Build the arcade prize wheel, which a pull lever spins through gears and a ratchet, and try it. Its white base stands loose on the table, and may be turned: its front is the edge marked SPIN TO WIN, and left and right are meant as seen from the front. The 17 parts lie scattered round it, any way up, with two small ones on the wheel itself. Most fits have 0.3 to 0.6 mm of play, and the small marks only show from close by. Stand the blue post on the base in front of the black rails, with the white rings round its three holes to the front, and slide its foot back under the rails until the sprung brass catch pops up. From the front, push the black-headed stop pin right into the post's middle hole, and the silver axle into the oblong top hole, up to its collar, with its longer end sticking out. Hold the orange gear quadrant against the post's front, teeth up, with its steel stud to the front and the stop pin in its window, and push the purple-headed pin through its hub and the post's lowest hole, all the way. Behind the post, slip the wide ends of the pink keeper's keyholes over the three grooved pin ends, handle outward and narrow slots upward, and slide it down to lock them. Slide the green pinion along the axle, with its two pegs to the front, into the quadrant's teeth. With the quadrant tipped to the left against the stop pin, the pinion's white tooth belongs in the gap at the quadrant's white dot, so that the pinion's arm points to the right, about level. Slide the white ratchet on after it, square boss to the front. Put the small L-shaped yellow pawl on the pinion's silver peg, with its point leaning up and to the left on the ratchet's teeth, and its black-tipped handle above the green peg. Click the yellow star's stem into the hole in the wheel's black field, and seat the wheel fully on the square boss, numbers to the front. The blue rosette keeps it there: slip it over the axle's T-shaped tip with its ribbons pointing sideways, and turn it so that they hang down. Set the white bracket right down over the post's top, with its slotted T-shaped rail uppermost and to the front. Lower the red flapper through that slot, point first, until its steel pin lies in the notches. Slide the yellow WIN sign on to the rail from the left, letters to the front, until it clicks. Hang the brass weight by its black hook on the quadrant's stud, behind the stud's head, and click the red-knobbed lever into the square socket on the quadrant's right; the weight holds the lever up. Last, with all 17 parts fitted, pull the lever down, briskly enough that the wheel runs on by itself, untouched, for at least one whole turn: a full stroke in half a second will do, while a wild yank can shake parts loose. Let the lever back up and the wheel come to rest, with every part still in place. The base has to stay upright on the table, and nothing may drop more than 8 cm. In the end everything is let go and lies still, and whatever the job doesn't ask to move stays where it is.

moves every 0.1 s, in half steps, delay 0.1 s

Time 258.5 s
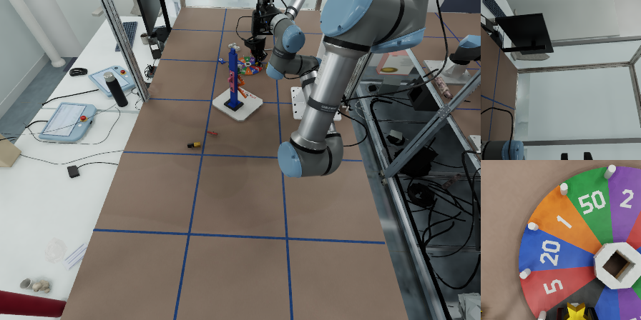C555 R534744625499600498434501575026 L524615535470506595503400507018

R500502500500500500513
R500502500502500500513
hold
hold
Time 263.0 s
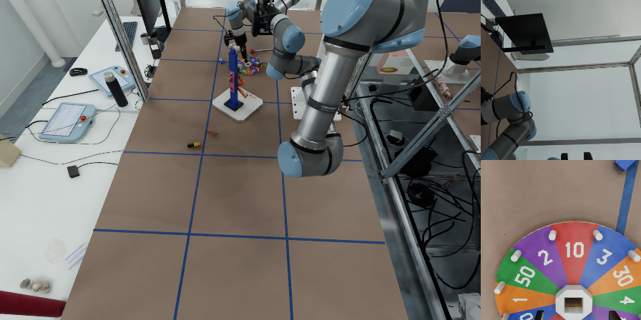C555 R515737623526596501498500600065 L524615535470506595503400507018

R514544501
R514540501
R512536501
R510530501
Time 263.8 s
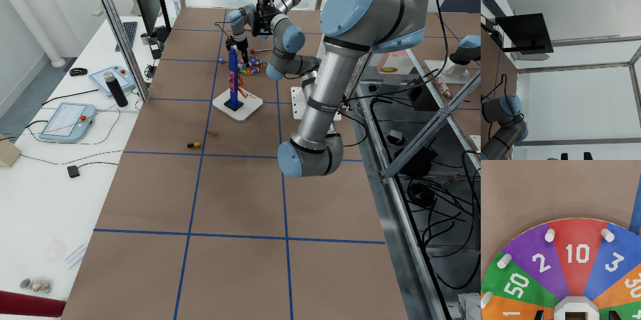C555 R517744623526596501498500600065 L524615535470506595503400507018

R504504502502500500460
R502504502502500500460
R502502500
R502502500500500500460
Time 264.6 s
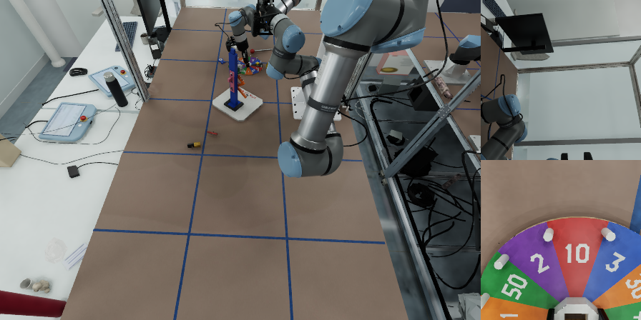C555 R518745624526596501498499600044 L524615535470506595503400507018

R500438496
R497418494498496502490
R494406479495488511490
R492398465492480517490
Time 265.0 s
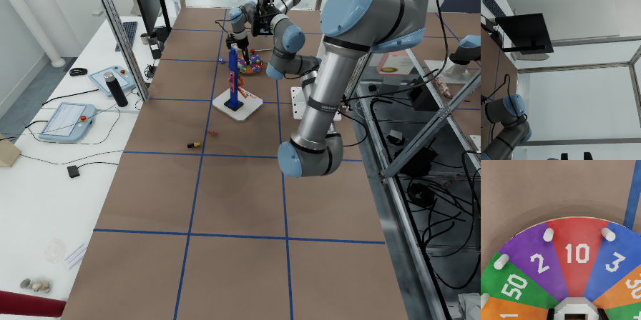C555 R518740623526596502498499600044 L524615535470506595503400507018

R485388437485464532490
R481380414480452542490
R481380391475440553490
R483382375472434561490
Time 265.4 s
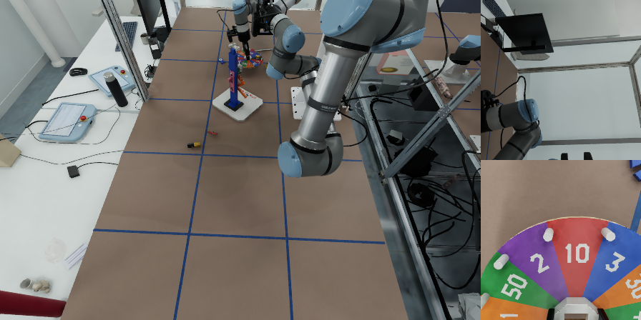C555 R516727617515599500485503599044 L524615535470506595503400507018

R486390367467430568490
R488398363463430572490
R491406360458434575490
R495412358454436577490
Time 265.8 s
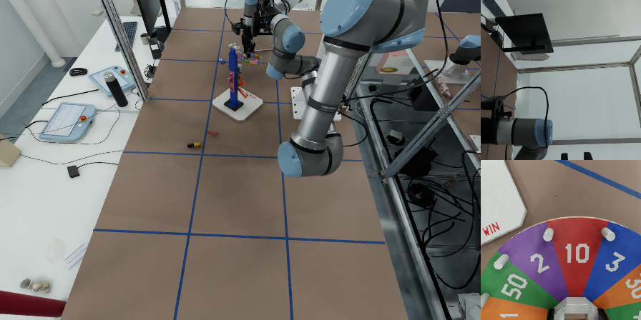C555 R514715602490599488456507590044 L524615535470506595503400507018

R499418357450444578490
R501422357446450578490
R505428357442458577490
R505432359437466575490
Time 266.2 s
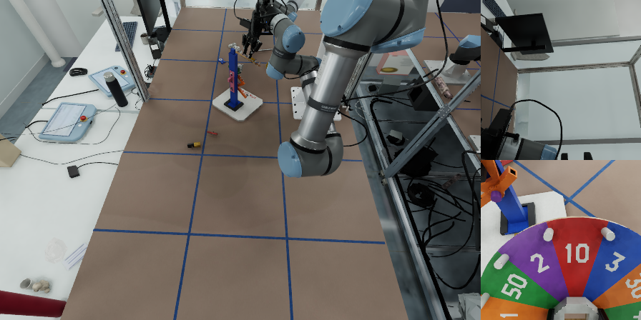C555 R514705584466587464433505574044 L524615535470506595503400507018

R508436362435476571490
R508436364433482567490
R509440376434492559490
R508444385435498551490
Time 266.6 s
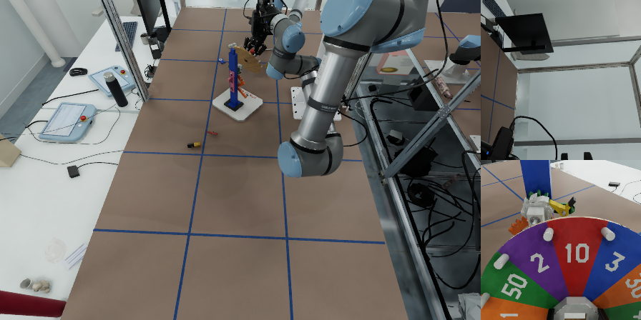C555 R514698567449561439424501565044 L524615535470506595503400507018

R504452401444502540490
R501460413451504533490
R490470427464504522490
R479478434475504515490
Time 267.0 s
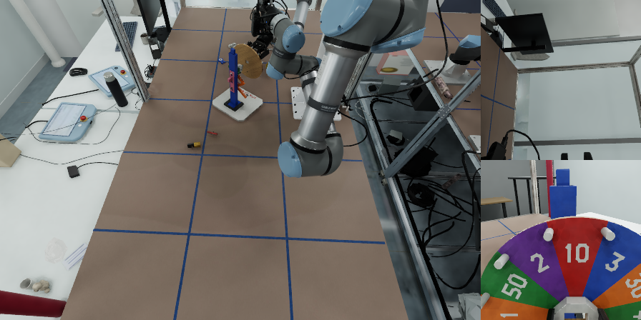C555 R515693554441534427423503564044 L524615535470506595503400507018

R474486444485502510490
R473490455492502505490
R479492468
R482494482
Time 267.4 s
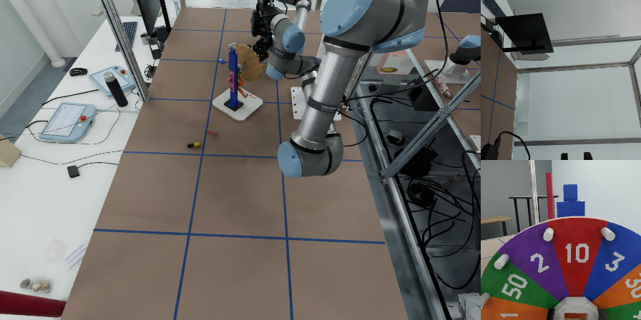C555 R512691547438525425424504564044 L524615535470506595503400507018

R489494491
R492496497
R494496499
R496496500
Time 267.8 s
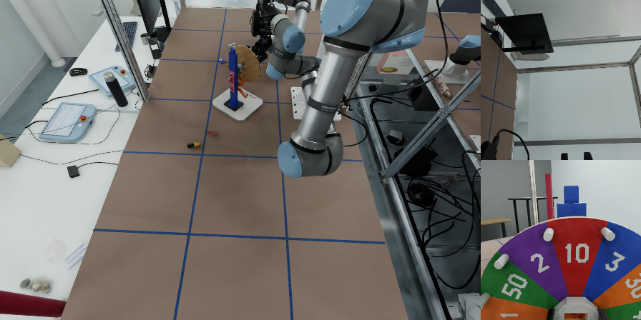C555 R511691545438525426424504565044 L524615535470506595503400507018

R496496500
hold
hold
hold
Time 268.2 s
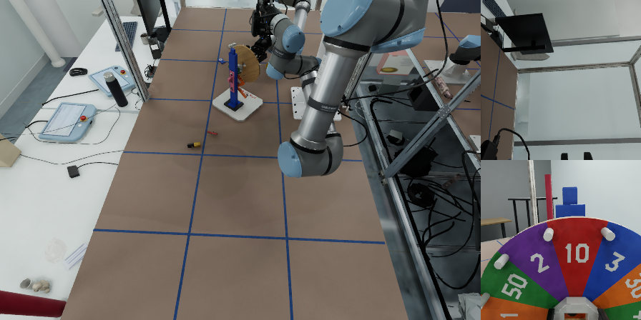C555 R510690545438525426424504565044 L524615535470506595503400507018

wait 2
R498500496
R495498492
R493498489
R491500489
R489502489
R489502489
R489502489
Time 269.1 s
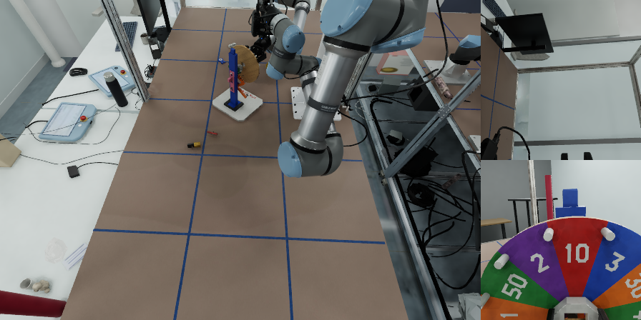C555 R509690544438525426424504565044 L524615535470506595503400507018

R489502487
R491502487
R491502489
R491502489
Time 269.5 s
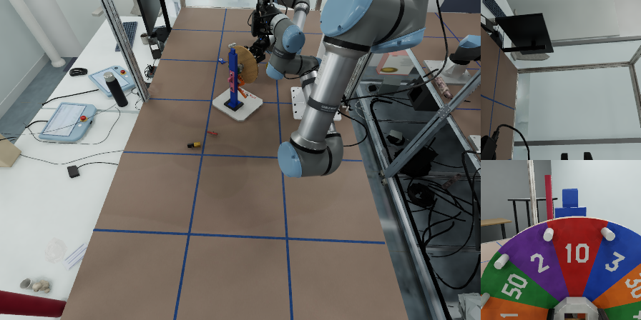C555 R508690542438525426424504565044 L524615535470506595503400507018

R493502491
R493502491
R493502493
R493502493
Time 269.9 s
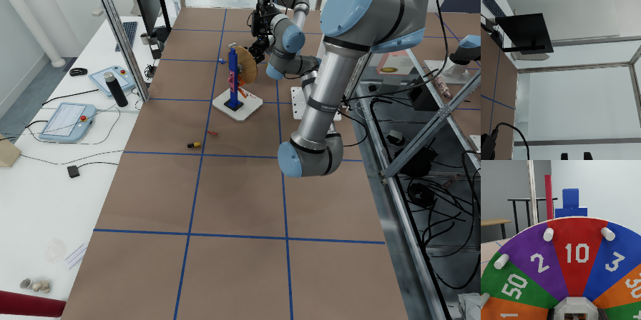C555 R507690541438525426424504565044 L524615535470506595503400507018

R493502493
R495502494
R496502496
hold
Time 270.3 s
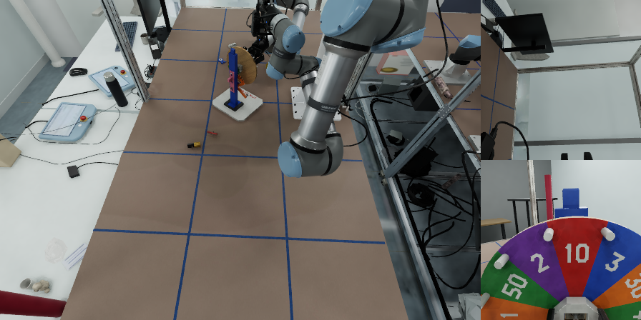C555 R507690540438525426424504565044 L524615535470506595503400507018

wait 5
R498500498
R495500494
R493500491
R491500489
R491500489
R491500489
